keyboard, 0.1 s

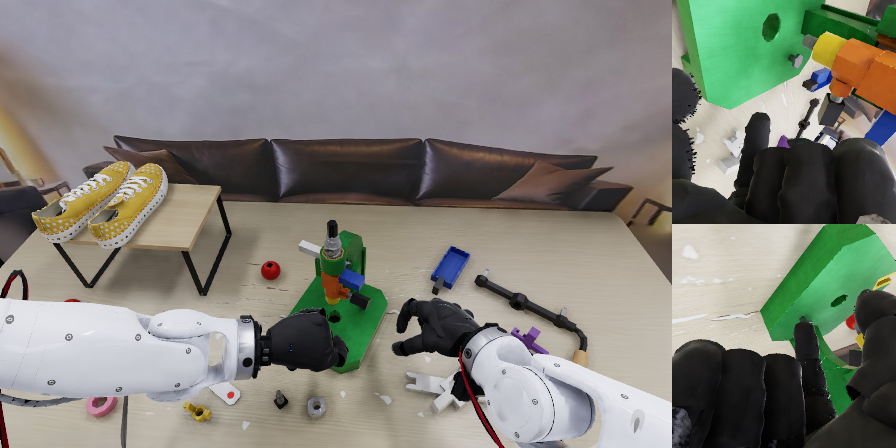R 107 574 317, -80 60 5, -30 -33 -89, 34, tips -46 -124 197, -25 -162 197, -42 -128 96, -29 -131 86, -8 -124 83. L -35 585 313, 15 93 33, 94 -24 25, 45, tips -26 123 203, -16 175 190, -28 134 93, -16 135 89, 2 128 78. Camera 686, -1 69 73, 100 1 0

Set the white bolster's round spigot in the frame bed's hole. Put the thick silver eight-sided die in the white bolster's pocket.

R> d2 f1 s3 i1 q2 l3 z3 L> a1 f3 s4 k3 q2 l1 z7 thumb -1 -1 0 index -1 1 0
